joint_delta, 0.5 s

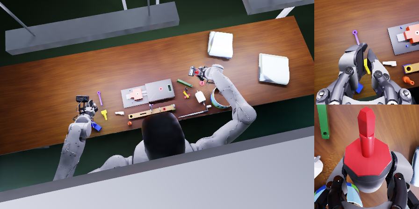R joints 15 -25 -16 -81 -30 -38 44, 539 -406 142, 41 11 -90, 83 -45 33, 65. L joints 7 16 -16 -129 -6 12 -36, 421 373 294, 76 -15 -63, -20 -98 0, 0. Camera 63 16 1425, 23 -4 -97, -20 -98 -1

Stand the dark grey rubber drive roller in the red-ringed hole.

R434556527280597791352481
